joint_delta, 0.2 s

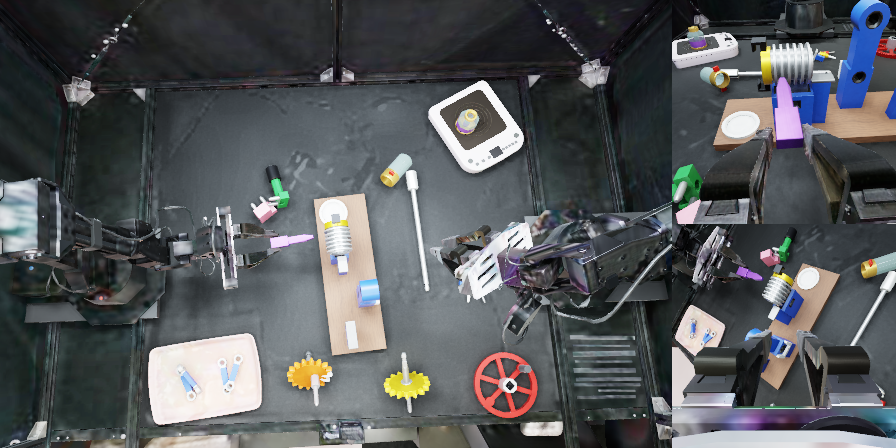R joints 23 -30 29 -34 63 -84, -18 -147 291, 27 62 -74, 53 -73 -42, 21. L joints 6 3 77 0 -71 2, 34 138 119, 11 -98 -16, -99 -10 -2, 19. Camera -158 24 1053, 23 -1 -97, -4 -100 0

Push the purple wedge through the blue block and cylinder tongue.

L501571482518480486481
